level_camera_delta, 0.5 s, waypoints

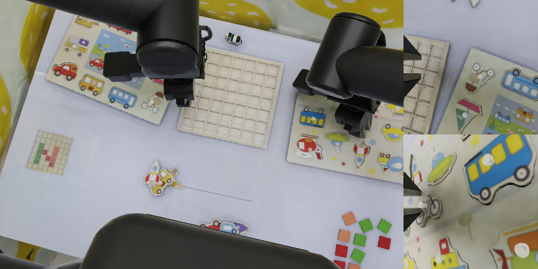R 368 785 138, 46 83 -30, 54 0 84, 15. L -36 720 197, 5 99 -10, 1 10 100, 17. Camera 821, 0 99 16, 100 0 0

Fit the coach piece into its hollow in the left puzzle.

R523458491501499499501 L537492375491562469501
